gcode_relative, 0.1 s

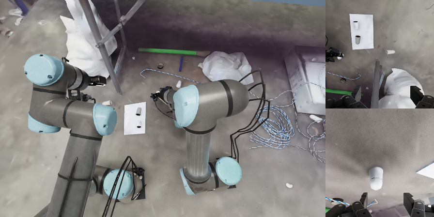R 534 34 73, 64 39 -67, -50 86 2, 66. L 374 304 428, 50 1 -87, 1 100 1, 88. Camera -86 40 1007, 47 -3 -88, -11 -99 -2

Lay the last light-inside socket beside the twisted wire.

T1 G91 G1 X-0.3 Y0.4 Z0.0 A-0.2 B0.1 C-0.1 S65.7
